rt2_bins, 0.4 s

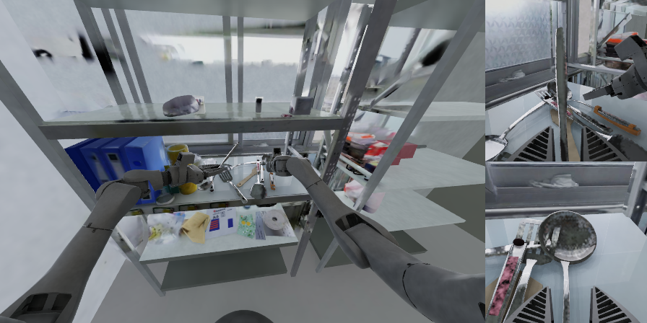R 810 -179 66, 84 -8 -54, -6 -100 5, 39. L 630 131 167, 66 -71 -24, -73 -68 1, 27. Base. Camera 51 22 541, 87 -1 -50, 0 -100 1

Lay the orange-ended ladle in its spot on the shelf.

0 131 129 111 128 131 129 170 128 128 128 128 128 128 255 128 128 128
